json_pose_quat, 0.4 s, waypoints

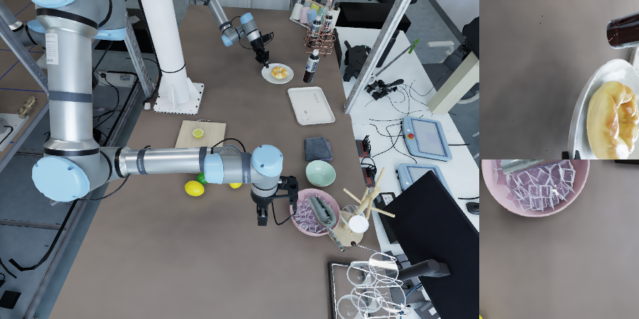R 484 -783 223, 3 0 -100, 5 -100 0, 88. L 505 273 63, 49 -50 -71, 49 -51 70, 6. Camera 428 -1129 1017, -3 57 -82, 100 8 1
{"right": {"position": [0.484, -0.783, 0.223], "rotation": [0.001, 1.000, 0.026, 0.013], "gripper": 0.088}, "left": {"position": [0.505, 0.273, 0.063], "rotation": [0.352, 0.857, 0.346, 0.146], "gripper": 0.006}}

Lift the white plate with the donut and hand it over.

{"left": {"position": [0.481, 0.127, 0.104], "rotation": [0.354, 0.857, 0.345, 0.145], "gripper": 0.000}}
